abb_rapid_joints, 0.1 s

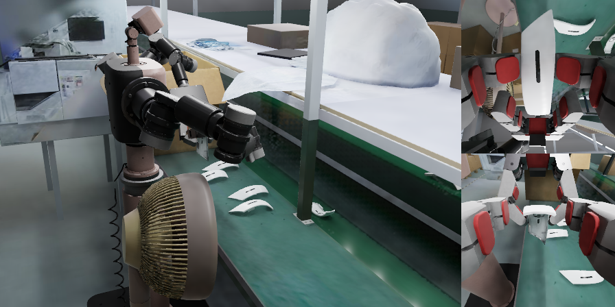R joints -23 24 7 -118 143 38 -80, 241 -44 312, 2 94 -34, 100 -1 2, 96. L joints -33 59 30 -116 45 -25 35, 246 -24 254, 4 -73 -68, 100 -1 8, 16. Camera -322 -1718 867, 35 87 -34, 93 -37 0
T_ROB_R: MoveAbsJ [-22.9,24.2,6.9,-117.6,143.2,37.6,-80.2], vmax, fine, tool0;
T_ROB_R: g_MoveTo 95.8;
T_ROB_L: MoveAbsJ [-32.8,58.8,29.5,-115.8,45.0,-25.0,34.8], vmax, fine, tool0;
T_ROB_L: g_MoveTo 16.4;

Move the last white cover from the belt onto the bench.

T_ROB_R: MoveAbsJ [-17.5,19.1,7.6,-117.0,142.1,43.2,-77.5], vmax, fine, tool0;
T_ROB_R: g_MoveTo 95.7;
T_ROB_L: MoveAbsJ [-33.2,56.6,28.1,-115.6,44.8,-28.1,35.1], vmax, fine, tool0;
T_ROB_L: g_MoveTo 3.9;
